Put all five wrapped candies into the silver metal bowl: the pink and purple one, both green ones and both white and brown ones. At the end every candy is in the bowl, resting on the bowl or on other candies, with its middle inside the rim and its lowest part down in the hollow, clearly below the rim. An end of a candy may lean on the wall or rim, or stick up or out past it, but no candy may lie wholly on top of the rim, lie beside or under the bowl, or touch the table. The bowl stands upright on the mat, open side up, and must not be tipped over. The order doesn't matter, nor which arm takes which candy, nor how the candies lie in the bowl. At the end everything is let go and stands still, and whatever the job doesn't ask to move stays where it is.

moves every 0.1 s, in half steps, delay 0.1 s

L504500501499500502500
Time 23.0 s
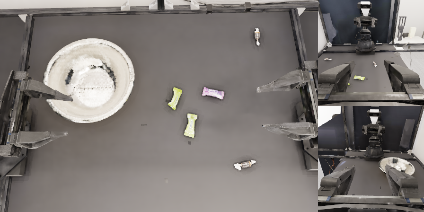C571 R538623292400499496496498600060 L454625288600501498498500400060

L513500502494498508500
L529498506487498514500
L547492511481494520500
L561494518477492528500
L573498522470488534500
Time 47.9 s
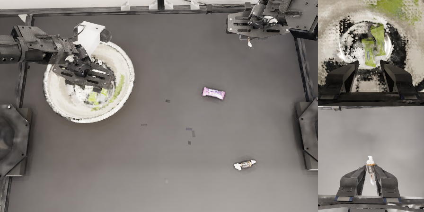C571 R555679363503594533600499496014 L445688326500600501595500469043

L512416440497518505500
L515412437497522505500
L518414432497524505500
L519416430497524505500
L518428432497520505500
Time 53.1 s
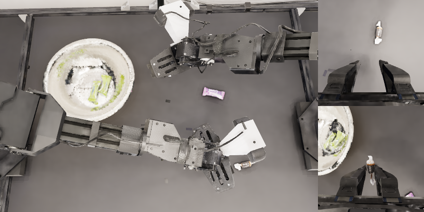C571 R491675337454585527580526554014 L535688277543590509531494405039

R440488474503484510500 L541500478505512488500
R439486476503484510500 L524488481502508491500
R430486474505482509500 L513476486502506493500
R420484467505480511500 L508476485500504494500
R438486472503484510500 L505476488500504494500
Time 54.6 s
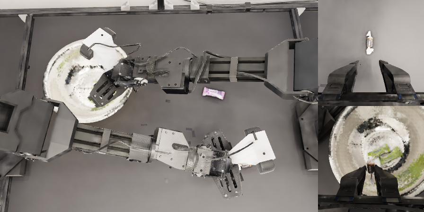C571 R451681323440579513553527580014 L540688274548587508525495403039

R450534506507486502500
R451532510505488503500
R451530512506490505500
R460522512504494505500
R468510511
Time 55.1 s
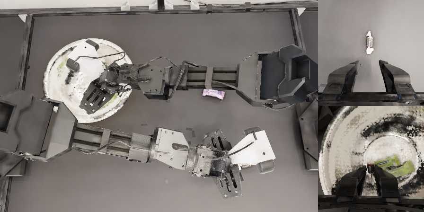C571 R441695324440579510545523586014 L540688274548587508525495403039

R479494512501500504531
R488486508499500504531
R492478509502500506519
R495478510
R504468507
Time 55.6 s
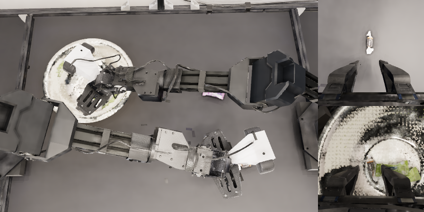C571 R439696324440579510545523586043 L540688274548587508525495403039

R516456506
R528438504500500500500
R532428501502498499500
R530424502502498499500
R522434504
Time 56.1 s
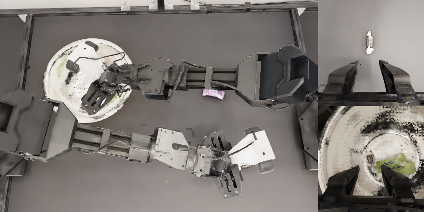C571 R445691323442581510545521587043 L540688274548587508525495403039

R520442505500498500500
R518450505
R517452508502500499500
R515452508
R515454508502500501500
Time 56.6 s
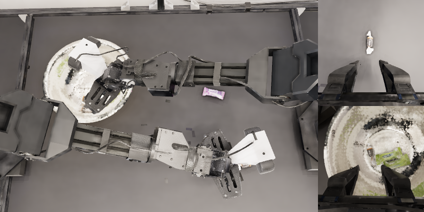C571 R449687322445583509544520587043 L540688274548587508525495403039

R514456506
R514454506501498502500
R510458507
R507462508
R503468512
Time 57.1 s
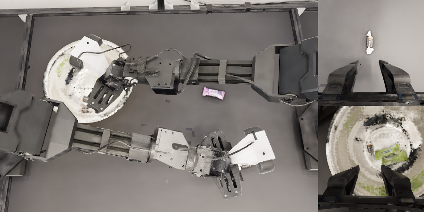C571 R451684322446584509543519588043 L540688274548587508525495403039

R501468512
R501468512
R500476508
R502486508
R501494502
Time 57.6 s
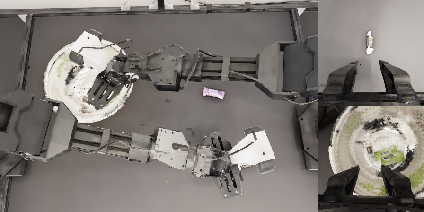C571 R451681323445583509544519588043 L540688274548587508525495403039

hold
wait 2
R514486498501500496500
R529474498502498491500
R551468498502496487500
R570472498504494484500
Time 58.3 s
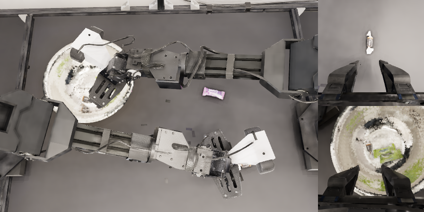C571 R455677322448585509543517589043 L540688274548587508525495403039

R570482503504494484500
R572488504501494483500
R578498504501494481500
R580504504501494481500
R583508505501496481500
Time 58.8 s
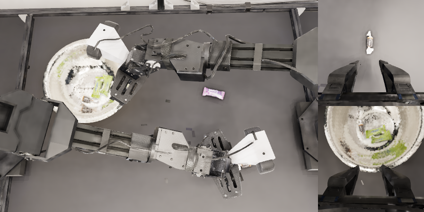C571 R472672323458590508540510591043 L540688274548587508525495403039

R587510504501494481500
R584514503501494481500
R585518505501494481500
R585520506500494479500
R585524506500494479500
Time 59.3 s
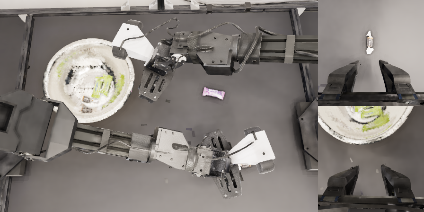C571 R492673324470595507535504593043 L540688274548587508525495403039

R585524506498494480500
R585526506498494480500
R585526505498494480500
R585528505498492478500
R587530504498492478500
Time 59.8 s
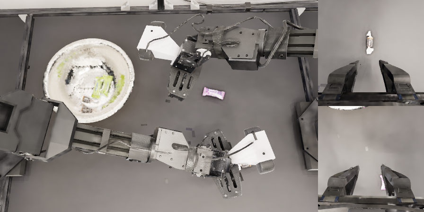C571 R508674325481598505530501595043 L540688274548587508525495403039

R585530506498494478500
R585534505496494478500
R578534504494494481500
R572534504494496481500
R559530502495496483500
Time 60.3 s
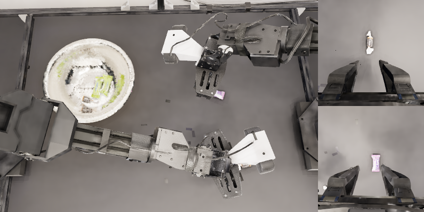C571 R524677327492600503525499597043 L540688274548587508525495403039

R546532499496496485500
R537532498496498487500
R531530499497498488500
R527528499497498490500
R525528499497498490500
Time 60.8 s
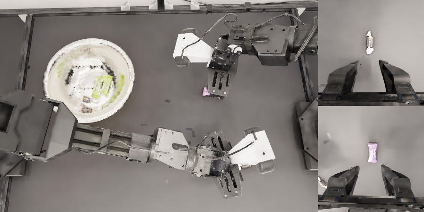C571 R531680327497600501523499597043 L540688274548587508525495403039

R522528498497498490500
R520528498497498490500
R521526500497500490500
R516524499495500491500
R512520499496500493500
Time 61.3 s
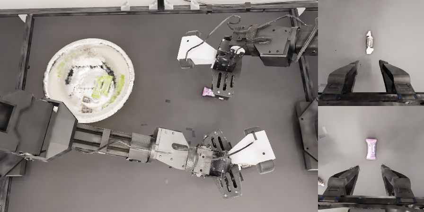C571 R534682328499600501521500598043 L540688274548587508525495403039

R510520497498500492500
R509520495498500492500
R509518495498500492500
R509518495498500494500
R507518496498500494500
R503512497
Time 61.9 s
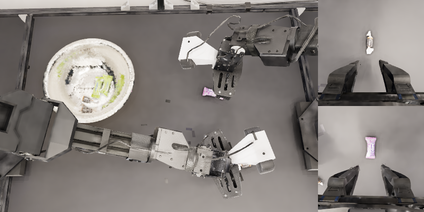C571 R535684327501600500521500598043 L540688274548587508525495403039

R502508499
R502504499
hold
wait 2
L518512503
L533526505
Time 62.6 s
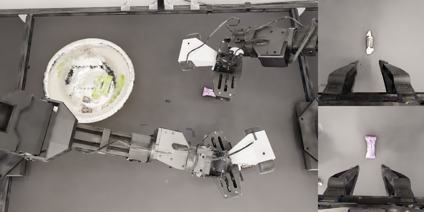C571 R536684327502600500521500598043 L542687274550586508524494403039

L542554507
L541582511500502506500
L536580517
L529576521
L520560517
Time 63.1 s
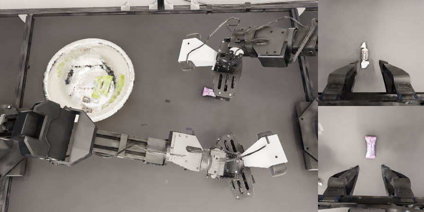C571 R536684327502600500521500598043 L550695274550586506523494403039

L512550513
L505538511501498504495
L499532511501498504495
L497530511501498504491
L497530511501498504491
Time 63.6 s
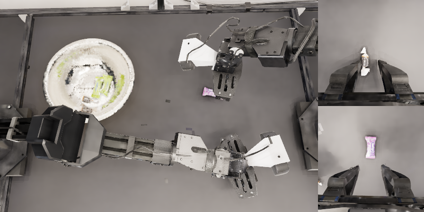C571 R536684327502600500521500598043 L552698274550586507523494403030

L497528511501498504491
L497530511502498506491
L498520509501498504491
L498512507501500502491
L498510507501500502491
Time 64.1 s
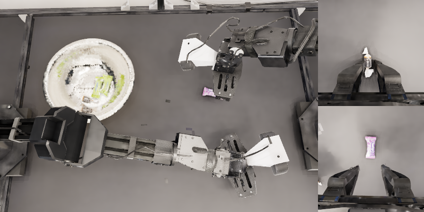C571 R536684327502600500521500598043 L552700275549587508524495403013

L497510505501500502493
L496510499499500502494
L495510497499500502495
L496508499501500502495
L496510499501500502506
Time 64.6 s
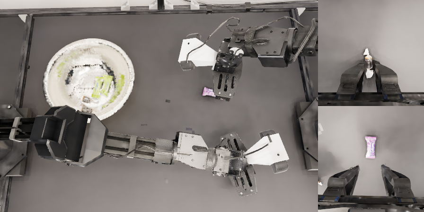C571 R536684327502600500521500598043 L552700276549587508524495403011

L485492500
L472474498
L449446502
L433420507
L422396510
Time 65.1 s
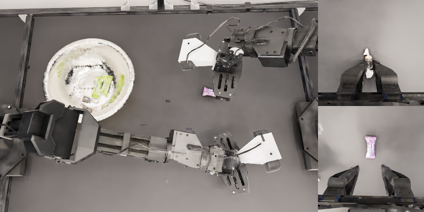C571 R536684327502600500521500598043 L543699277545589508524496403011

L415380516500500492500
L415384523499500490500
L417396528500500492500
L449426519500500492500
L480452510500500494500
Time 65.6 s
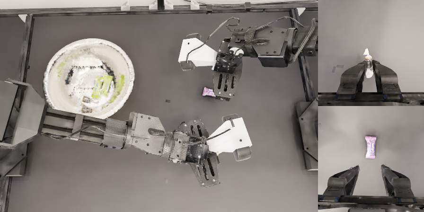C571 R536684327502600500521500598043 L525682281546589508525496403011

L498468501500502494500
L503470497500502494500
L506470498500502494500
L506468498500502494500
L503474497
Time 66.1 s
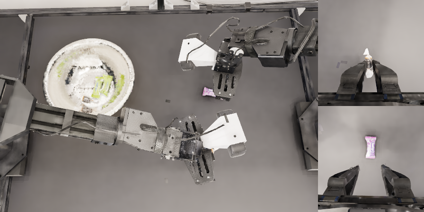C571 R536684327502600500521500598043 L524681281547588508524496403011

L503482497
L501494498
hold
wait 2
R492520500 L483490505498496499500
R484540503 L466484512496492499500
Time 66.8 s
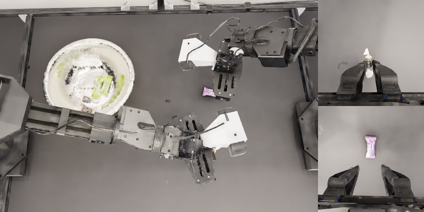C571 R535685327502600500521500598043 L524678281548587507524495403011

R486552502 L445486526494488500500
R485554500 L432492538493486498500
R489552499 L430496545493484498500
R495546497 L430502545494482500500
R496538495 L427506544494482500500
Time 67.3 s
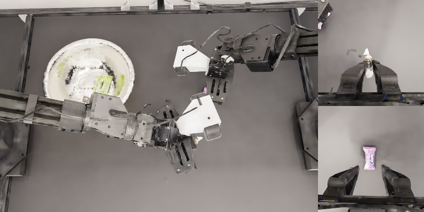C571 R533696328502600500522500598043 L511674288550586508533490406011

R498536494 L424510547494484502500
R499524496 L449510533496488501500
R499516496 L447514534496488501500
R501514496 L437518535494486502500
R501516496 L427514544494484502500
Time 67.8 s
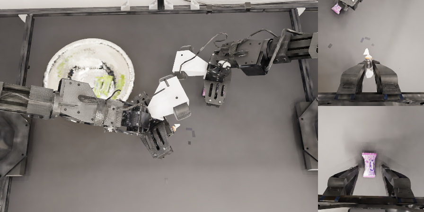C571 R532701328502600500522500598043 L496674296551586509542485410011

R501510496 L449514533497488503500
R501506496499498498495 L447516532497488503500
R501506496499500498495 L435520535495486504500
R501506496499500498491 L425518545494482502500
R501506498499500498491 L447518532497486503500
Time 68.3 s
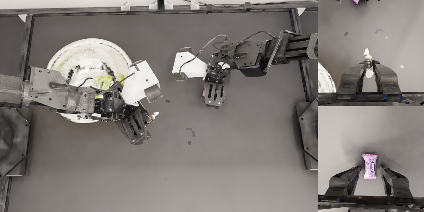C571 R532701328502600499522500598037 L485673303551585512549482415011

R502506499499498498491 L446518530497488505500
R502504501500498500491 L435520534497486505500
R503506503499500498491 L425520545497482503500
R505506503499500498491 L447520532497488503500
R505506503499500498491 L444522531497488505500
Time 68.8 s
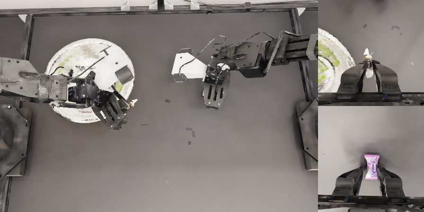C571 R532701327501600499522501598021 L473673310551584515557480420011

R503504503499500498491 L435526535497486505500
R503504503500500500492 L425526543497484505500
R503504503500500500492 L446524530498488507500
R503504503500500500495 L453536532498488507500
R503504503500500500495 L450548542498486507500
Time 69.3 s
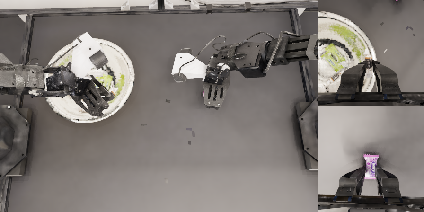C571 R532701327501600499522501598017 L462674317550584519563479425011

R503504503500500500506 L441556555498482507500
L457544538498486507500
R503504503 L472554533498488507500
R503504503 L481572537496486507500
R503504503 L482576539496486507500
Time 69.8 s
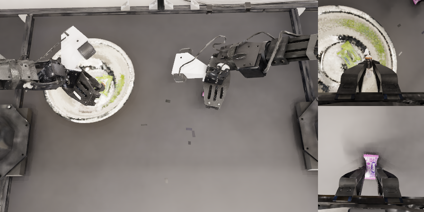C571 R532701327501600499522501598017 L455680326549583525570479432011

R505504503 L489580532494488508500
R503504503 L496584528494490508500
R502488501 L496576522494494508500
R501472502 L496564516496496507500
R490448503 L496548507496498507533
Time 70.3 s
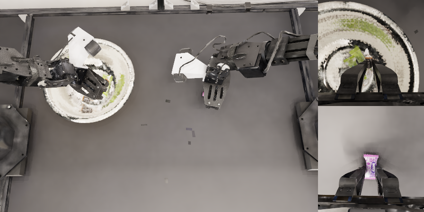C571 R533700327504600498522501598017 L455692333547584527574479436016

R474422505 L495538504496498507533
R473434506 L494530502496498507522
R461434503 L493524498496498507505
R449428502 L493520498496498507500
R444428502 L495518497496500507500
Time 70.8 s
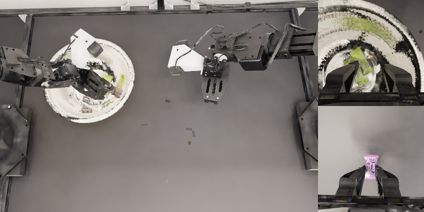C571 R529690328505600498523501597017 L455693333546584527575479437043

R437430499504498505500 L488506487495500506500
R435430498 L480492475495500504500
R449448496 L480496473495500504500
R469468494 L473492458493508512500
R482480495 L467484443493516519500
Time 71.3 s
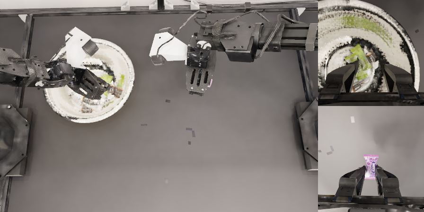C571 R520681329504600499522500597017 L453688331547584527574479437043

R486484496 L468482439492518521500
R488484495 L466482435490520524500
R488486495 L469478430491522526500
R488486495 L475474434492522523500
R489488497 L480472433492524523500
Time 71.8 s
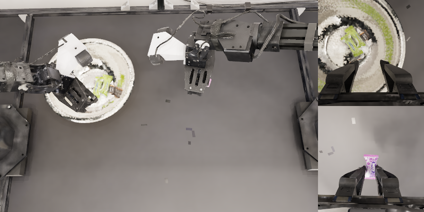C571 R519680329504600499522500598017 L447680317538591517567485427043

R494490500 L482472430490524524500
R496490499 L485474434492522523500
R498492499 L488474431492522523500
R498494501 L490472428493524525500
R501496502 L493474431494522523500
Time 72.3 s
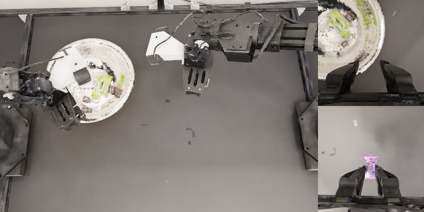C571 R518679329503600500522500598017 L443671303527596507554490417043

L494476429495522524500
L495476426497522524500
L496478428497522524500
L498482430499522525500
L501484433499520525500
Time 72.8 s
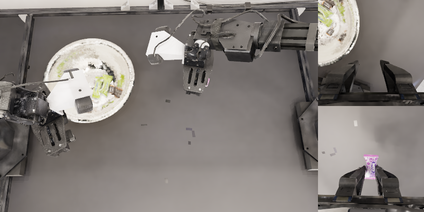C571 R518679329502600500522500598017 L442663288516599501541494409043

L501490439501518525500
L503496451502514520500
L501500460503512518500
L503502466503508516500
L504504472503506516500
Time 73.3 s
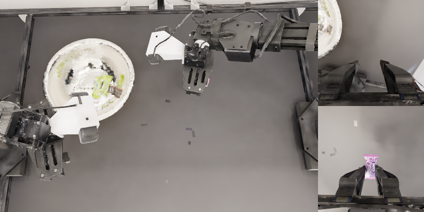C571 R518679329502600500522500598017 L442658278507600500530498405043

L503506476502506514500
L505508480504506513500
L504508478503504512500
L502508479503504512500
L503510480503504512500
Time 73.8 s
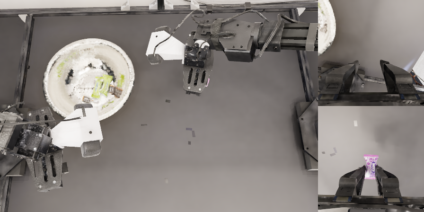C571 R518679329502600500522500598017 L442657274503600500527499404043

L504512484503504512500
L504514493503502510500
L503514495503500510500
L503516497503500510500
L505514496502500508500
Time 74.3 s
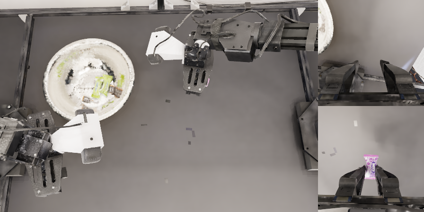C571 R518679329502600500522500598017 L442656273501600501525500403043

L503516497502500508500
L503510495
L501506496
L499504498
hold
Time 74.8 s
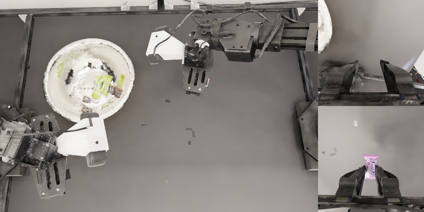C571 R518679329502600500522500598017 L442658272499600501525502403043

hold
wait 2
R480498502502498506500
R462494505503494512500
R436488510506492521500
R416488512509488524500
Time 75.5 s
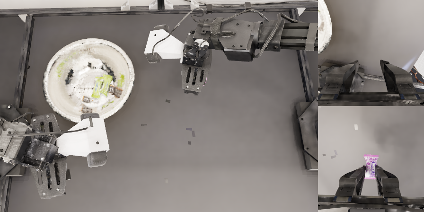C571 R514678330496600501520499598017 L442658272499600502525502403043

R423490506509488522500
R421490506509488522500
R415488508510488526500
R415490508509488524500
R411488509510488526500
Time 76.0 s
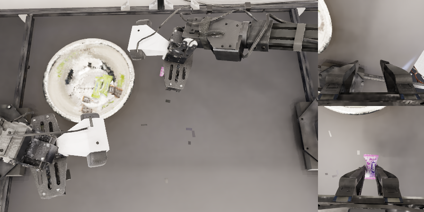C571 R497675332478597507513496599017 L442658272499600502525502403043

R407486508510488526500
R413484509510490526500
R412484505512488526500
R408482506512488528500
R412484507512488528500
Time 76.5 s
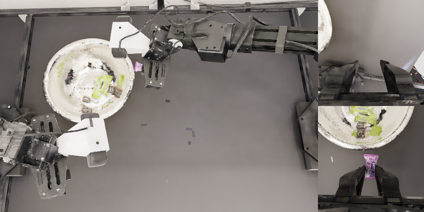C571 R478673335458590512506489599017 L442658272499600502525502403043

R410486507512488528500
R407490510514490527500
R413492509512490526500
R416508506512490519500
R419526507510490514500
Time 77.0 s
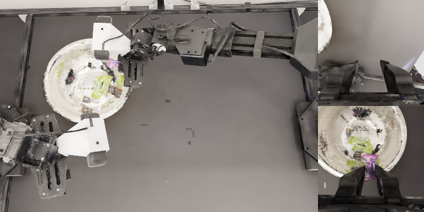C571 R463673338444582516502483598017 L442658272499600502525502403043

R423532508509490510500
R430540510510490505500
R434546511509490504500
R450534506507492504500
R455532503505494503500
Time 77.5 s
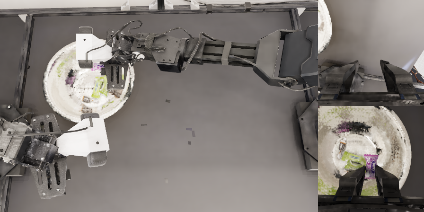C571 R450685341442579516496477597017 L442658272499600501525502403043

R454530505505494503500
R461528503
R466514499
R476504497501498504528
R484496494501498504528
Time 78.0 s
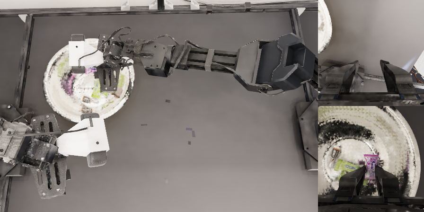C571 R444692343442579517495476597026 L442658272499600501525502403043

R488490493501498504518
R490486493
R503466489
R518450484
R541424478493506496500
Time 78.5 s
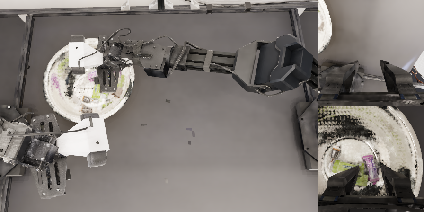C571 R446691342442580516494476597044 L442658272499600501525502403043

R556404469484514488500
R568402462477522479500
R573406458474524476500
R573408450476526476500
R574412447476526474500
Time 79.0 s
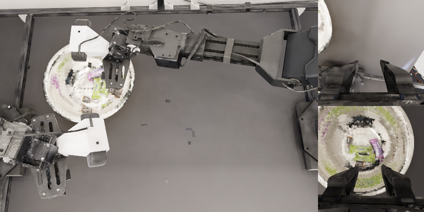C571 R460674335457590511508492599044 L442658272499600501525502403043

R569420451481524476500
R559422454484522480500
R533442470491514490500
R513462486
R501476496
